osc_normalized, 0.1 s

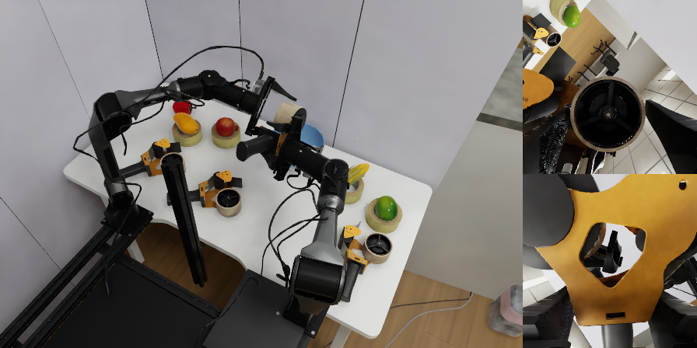R 218 -73 394, 32 93 -20, -54 0 -84, 74. L 302 -75 400, 16 -96 -22, 75 -3 67, 100. Camera -435 -399 1144, 56 30 -77, 48 -88 1

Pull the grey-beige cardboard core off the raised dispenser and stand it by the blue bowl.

[0.000, 0.000, 0.000, 0.000, 0.000, 0.000, 0.19, 0.000, 0.000, 0.000, 0.000, 0.000, 0.000, -1.00]
